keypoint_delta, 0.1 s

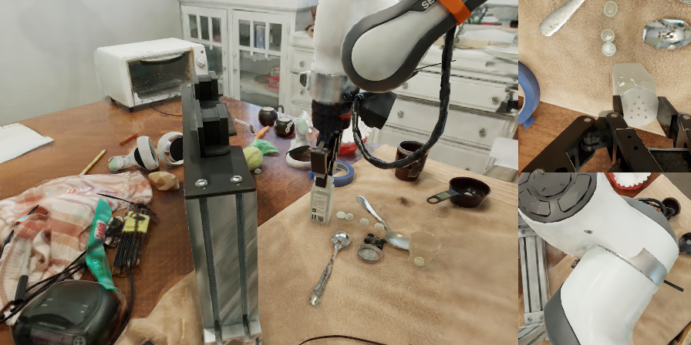R 132 366 593, 0 100 0, -44 0 -90, 38. Camera 474, 0 51 86, 100 0 0

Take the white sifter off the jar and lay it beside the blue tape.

R504508507478502451512499520
